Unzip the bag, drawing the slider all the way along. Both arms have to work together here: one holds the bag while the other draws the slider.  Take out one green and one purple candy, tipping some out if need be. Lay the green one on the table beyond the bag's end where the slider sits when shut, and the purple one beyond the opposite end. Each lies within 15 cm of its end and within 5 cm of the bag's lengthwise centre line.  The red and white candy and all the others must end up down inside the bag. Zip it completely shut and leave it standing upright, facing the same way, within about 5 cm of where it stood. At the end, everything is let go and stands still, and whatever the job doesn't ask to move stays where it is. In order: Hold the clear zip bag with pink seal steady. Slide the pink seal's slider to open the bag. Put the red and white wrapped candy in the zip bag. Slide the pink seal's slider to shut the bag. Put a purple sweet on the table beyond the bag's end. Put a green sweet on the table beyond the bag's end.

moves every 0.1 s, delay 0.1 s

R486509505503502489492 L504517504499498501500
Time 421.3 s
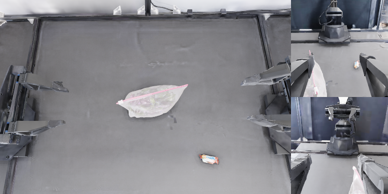C572 R538588279400493499498502600056 L459593276600500498498505400056

R473518510506504478492 L508533509499496502500
R460523516508504469486 L512548513498494504494
R454523518508504466490 L514554516498493505494
R453523518506501465486 L513553518499493506493
R455521517505499466490 L512550518499493506500
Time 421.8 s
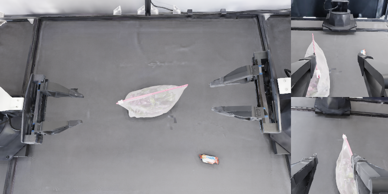C572 R524602285406534505502491600038 L464610279600505503503504400050

R457519516502498469486 L510546516499493506495
R457517515501497471491 L509544515499494506500
R458516514500495474487 L508542514500494506500
R459515514499493475491 L508540515500494505500
R460513514497492477489 L507532513501495503500
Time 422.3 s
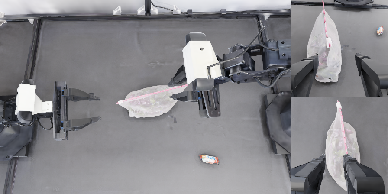C572 R508616292432573504493488599020 L468629284598515510510504401044

R460512513496491479493 L507524512501496501500
R466506511496491485495 L505511509500496500500
R472501509497492490500 L503501507500497498500
R483492504498495496500 L502496504
R491486501 L501495503
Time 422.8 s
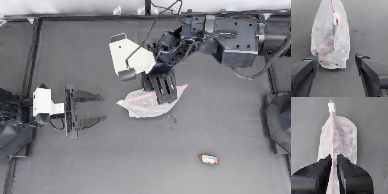C572 R493629298462592493478499597004 L470641288597520515514507401044

R496482499500499504500 L501494503
R497482499501500505500 L501494502
R497482499501500505500 L501495502
R497482499500500504500 L501496502
R498483499500500504500 L500498502
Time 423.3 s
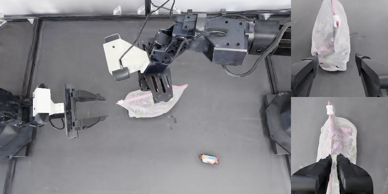C572 R492629298464593492477500597004 L470640288597519515514507401044

R498486499500500504500
R499490499
R499493499
R500498500
hold
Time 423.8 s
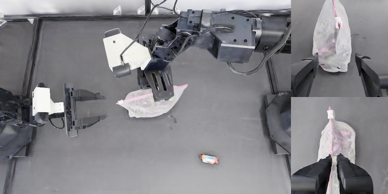C572 R491626298461592492477499597004 L470640288597518516515506401044

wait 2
R489507494501500493500 L514502501500501501500
R478515489503500487500 L528505503500502501500
R472525484504500483500 L535505505
R470529481505500482500 L534505506
R481522488503500487500 L522503503
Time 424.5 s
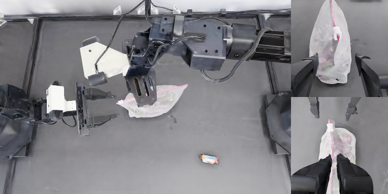C572 R484628295472596495478498598004 L480640289597518514513506401044

R493514495502500493500 L510502501
R499508500 L503501499500501500460
R500507501 L501501500500501500460
R500508501 L500500501500500500471
R500507501 L500500500500500500489
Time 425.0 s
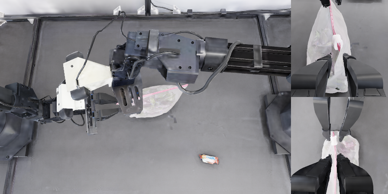C572 R480631293478598497478497597004 L483641290597519513512506401012

R500506500 L500500500500500500489
R500504500 L500500500500500500489
R500502500
hold
hold
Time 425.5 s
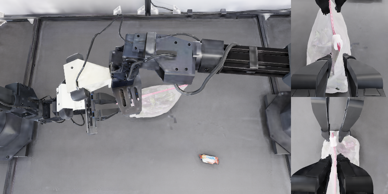C572 R481632293480598498478498598004 L483641290597519514513506401012

hold
R491508496
R483514493500498500500
R486513493
R493505494
R499508496
R502516497
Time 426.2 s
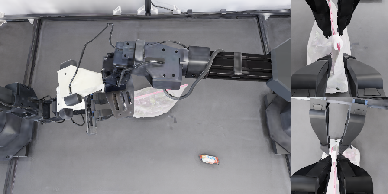C572 R476636292480598498478498597004 L483641290597519514513506401012

R502515498
R503509497
R504508498
R504508497
R509508498
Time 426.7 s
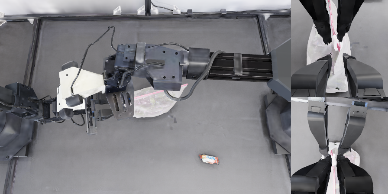C572 R476638292478598498478497597004 L483641290597519514513506401012

R513507501
R525507504500499495500
R535508507501499491500
R543508509502499488500
R547508511503500486500
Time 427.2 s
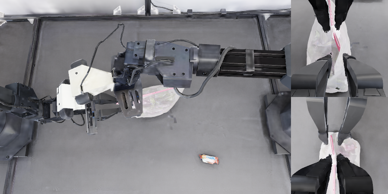C572 R481638294480598498478497597004 L483641290597519514513506401012

R548507511503499485500
R549508511503499485500
R549508510501499489500
R549508510500499493500
R548508509500499496500
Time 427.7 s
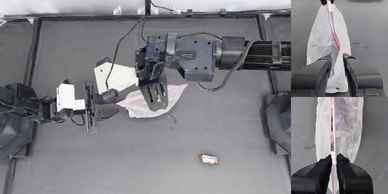C572 R501638299497600503477496597003 L483641290597519514513506401012

R547507509
R544508509
R542507509
R535508507
R529507505
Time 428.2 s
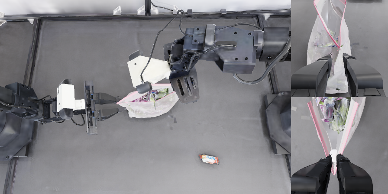C572 R518638303498600503476496597003 L483641290597519514513506401012

R519507503
R511506501
R508507501
R508506500
R508506500
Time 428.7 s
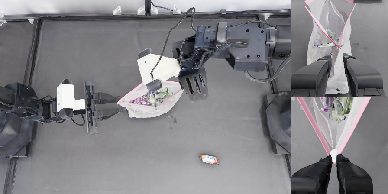C572 R522639304498600503476496597003 L483641290597518514513506401012

R507505501
R505505501
R504505501 L499502500
R503504500
R503504501
R503504501
R503504500
R503504500
R503503500
R503503500
R502504500
R502504500
R502504500
R502503500
R502504500
R502504500
R502503500
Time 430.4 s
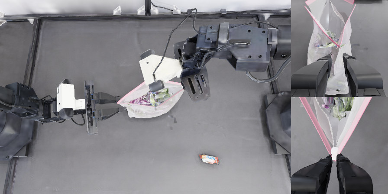C572 R523639304498600503476497597003 L484641290597518514513506401012

R502503500
R502503500
R502503500
R501502501
R501502501
R501502501
R501502501
R501502501
R502503501
R502503500
R501502501
R503489501
R506477502
R513476496502509504505
R512474490506518512500
R516494470507520513510 L500490501492500499490
R517514451507517511509 L499480502484500499490
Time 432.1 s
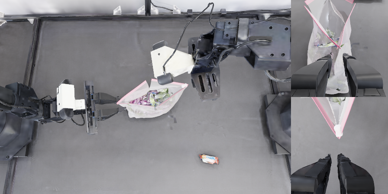C572 R530635303497600506492494599007 L483641290597519513513504401012

R518526440505513510514 L498477507473498498490
R517528440503511511510 L498479510466497496490
R517528441501509511514 L499483515462496495490
R517528442500508511510 L500487517462496495490
R518529441498507511514 L502492520463495495490
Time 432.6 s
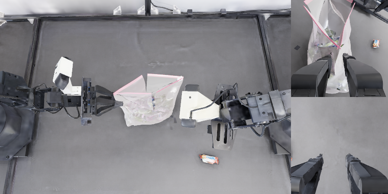C572 R540647278487598514518489598028 L481637294597523507518454413012

R518529440496506511510 L504496522464495494490
R515524448495504509511 L505501525464494494490
R512521456495502507506 L505504528463492494490
R505513474497500504500 L505507531463491495490
R501506487 L506508533464490494490
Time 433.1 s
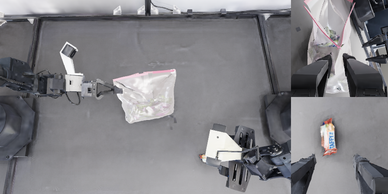C572 R548659257477597510529497596045 L480642305597523505524411461012

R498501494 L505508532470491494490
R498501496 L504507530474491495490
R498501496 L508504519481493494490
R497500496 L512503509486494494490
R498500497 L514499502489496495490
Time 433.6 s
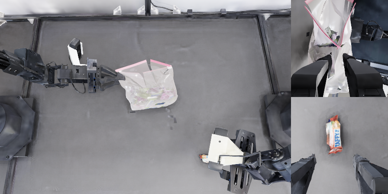C572 R548660255476597510529498596045 L481649316597522509521403509012

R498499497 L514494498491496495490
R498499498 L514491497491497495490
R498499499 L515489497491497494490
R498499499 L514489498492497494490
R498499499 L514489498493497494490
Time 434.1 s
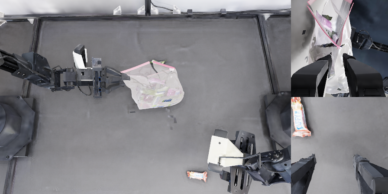C572 R548660255476597509528498596045 L484651315597520513516405528011

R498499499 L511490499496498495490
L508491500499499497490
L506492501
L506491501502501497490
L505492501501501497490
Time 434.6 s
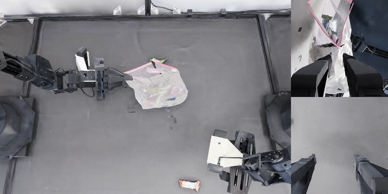C572 R548660255475596509528498596045 L486650315597519514513407534011

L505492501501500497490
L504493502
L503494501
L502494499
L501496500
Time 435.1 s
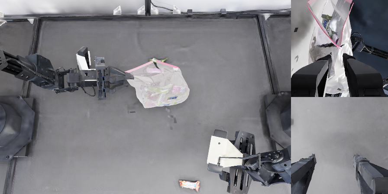C572 R548660255475596509528498596045 L487649315597517514512407534011

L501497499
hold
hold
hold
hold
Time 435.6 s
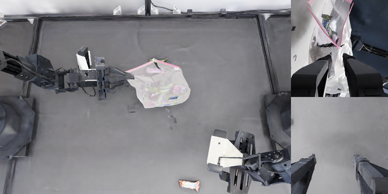C572 R548660255475596509528498596045 L487648315598516514511406533011

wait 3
R485503483503497506500 L500492496506502502490
R470505465505493513500 L500484492510504503490
R461507451505490517500 L499484481523508506490
R459507449503489518500 L498490473533511509490
R469510468501493512500 L495490468539512509490
R481514487501496505500 L492488469540512507490
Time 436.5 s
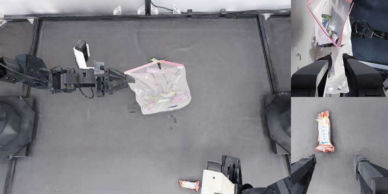C572 R534663239457590511521498598045 L488640309598518510518402498011

R485517499 L490486473540511505490
R485520503 L490487476541510504490
R487517505 L490494480541508505490
R490512504 L491498481541507505490
R494505503500500501460 L492506485541505505490
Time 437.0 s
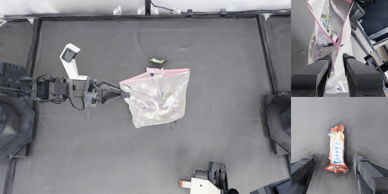C572 R528671237454588510518498598045 L486630297598519505517428433011

R497502503500500501460 L492511488541505505490
R500502505500501500469 L493518493541503505490
R501502505500501499482 L493524496541502505490
R501502505501501499482 L495526498533500504490
R501502505501501499482 L495526500526499504490
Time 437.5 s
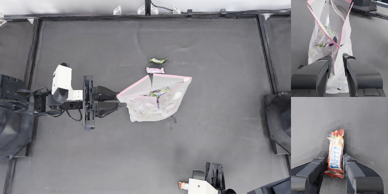C572 R527671236453588509517499598018 L485632290598518511513488401011

R501502505 L496525501513499503490
R501502505 L496526501504500503490
R501484505504496501490 L496520501
R500466505507492502490 L496514501
R495446513511490502490 L495510501
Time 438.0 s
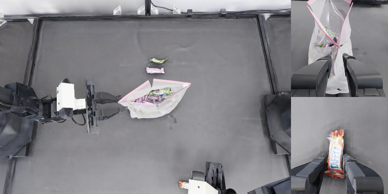C572 R527670237453588511514495599018 L485639290598517513513506401011

R490434518512490501490 L496509501
R483437532512495498490 L495509501
R477444545511500495490 L496509501
R474450553509503492490 L496507501
R473452555507503490490 L498504501
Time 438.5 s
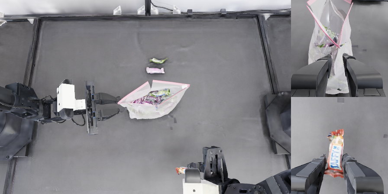C572 R522648251457587524500473596018 L484640289597518513512506401011

R474456555505502488490 L498503502
R473458556503501486490 L499501502
R473467558500500484490 L499501502
R472473559497499483490
R471477561494497484490
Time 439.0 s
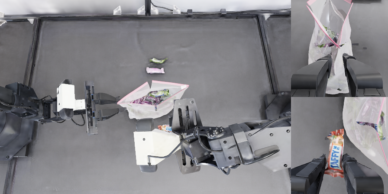C572 R511633277479593530491467594018 L484641290597519513512506401011

R471479561492495486490
R475481552491494490490
R479483542491494494490
R487486523494496498490
R493489507497498501490
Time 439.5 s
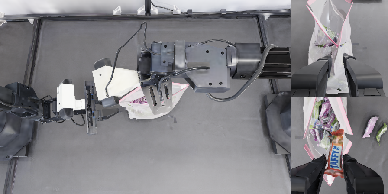C572 R501629301497598519478481596019 L484641290597519513512506401011

R496491498
R498491497
R498492497
R498492497
R499492498
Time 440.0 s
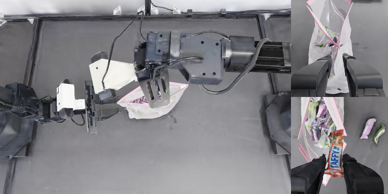C572 R500628302497598517477483596019 L483641290597519513512506401011

R499494498
R500494498
R500495499
R500495499
R500496500
R500497500
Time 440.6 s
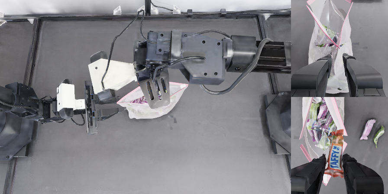C572 R499627301496598517477483596019 L483641290597519513512506401011

hold
hold
hold
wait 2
R503512495492500497490
R506523491483499495490
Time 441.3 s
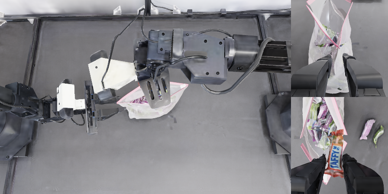C572 R499626301496599516476484596018 L483641290597519513512506401011

R505535494486500495490
R505546502493502496490
R503553503497501496490
R503553501499500497490
R504546502499501496505
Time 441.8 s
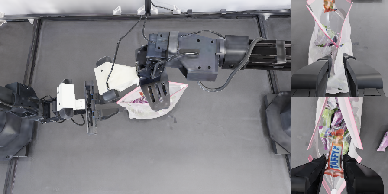C572 R500638298497600503475496597018 L483641290597519513512506401011

R504538502499501496500
R504526502499501496514
R505520501500500496508
R505516501500501497500
R505515502499501497500
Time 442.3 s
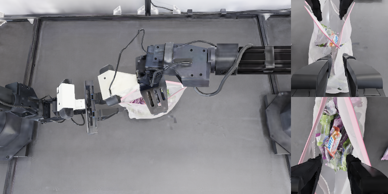C572 R500645298497600503475496597027 L483641290597519513513506401011

R505513502499500497500
R505512502499501496500
R504511501500501497500
R502507499
R506483501
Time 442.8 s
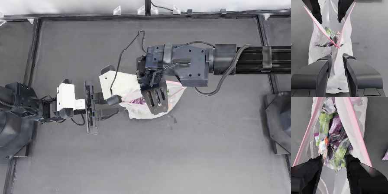C572 R500647299498600503475497597026 L483641290597519513513506401011

R511459502
R529455508500500499489
R542456513500499502489
R555474518500500503485
R562489521500502503490
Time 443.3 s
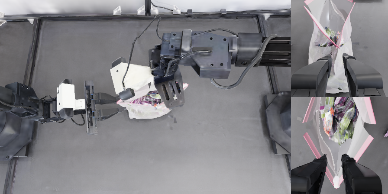C572 R512638300503600502474499597013 L483641290597519513512506401011

R541494514501501503500
R518494507501501503500
R503495501
R500494501
R499494501
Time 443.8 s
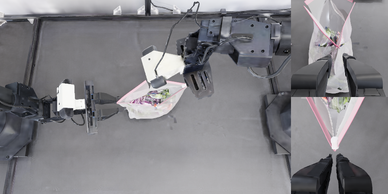C572 R525637305502600502476499597002 L483641290597519513513506401011

R499494501
R499495501
R500497501
R499498500
hold
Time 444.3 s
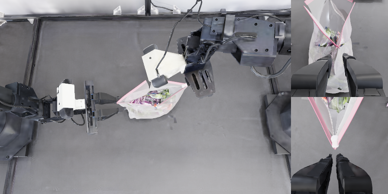C572 R525636305500600502475498597002 L483641290597519513513506401011

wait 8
R495503499
R490506497
R491506498
R494506498
R497511498
R498517498
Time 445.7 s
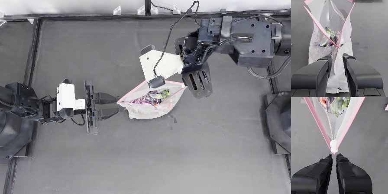C572 R523636305499600503475497597002 L483641290597519513513506401011

R499515498
R501512498
R502509498
R503509498
R497508496
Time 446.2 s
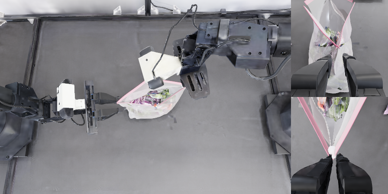C572 R522638305498600503475497597002 L483641290597519513513506401011

R492505495
R480505491
R471505489
R464505486
R461505484
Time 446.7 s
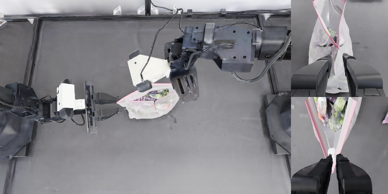C572 R515639303499600503476497597002 L483641290597519513513506401011

R459506485499499500500
R460506485499499501500
R460506485497499505500
R460505486496499508500
R459506486496500510500
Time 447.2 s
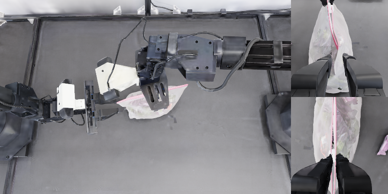C572 R499639299495600503476496597002 L483641290597519513513506401011

R458506485496500512500
R461506486497499509500
R466507488497499505500
R474507490
R480507491
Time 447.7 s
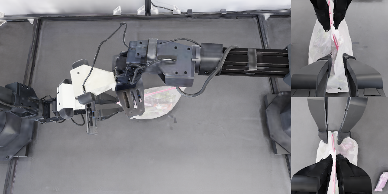C572 R480638293478598498476497597002 L483641290597519513512506401011

R489507495
R496506496 L501498500
R498493497 L501497500
R499479497 L501498500
R505479507499502500507 L501498500
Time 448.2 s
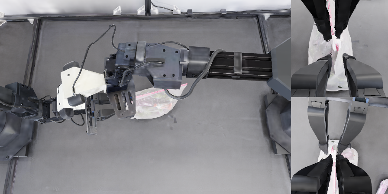C572 R477638292480598497476498597002 L483642290597520513512506401011

R511481517499504501507
R522500536497508497514
R531514552496511494511
R536525561495514492516
R537528560495514492511
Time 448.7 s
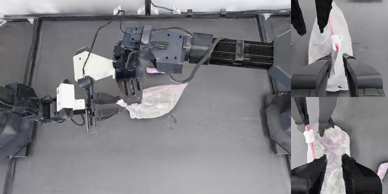C572 R485643304489599494485504599019 L483641290597519513513506401011

R537529557494514493517
R536532555494514494512
R531531547494512494512
R526528540495510495507
R515516521496505497500
